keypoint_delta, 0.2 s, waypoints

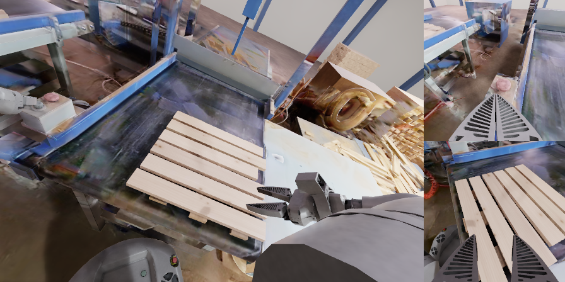R 319 462 245, -48 79 39, 62 0 78, 75. L -419 464 447, -8 65 76, 99 -1 11, 0. Base. Head -29 51. Camera 613, 24 69 68, 94 -33 0

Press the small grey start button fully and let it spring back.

R500500500497500497502499505 L499470497502500500502501501 B500500499 E500498
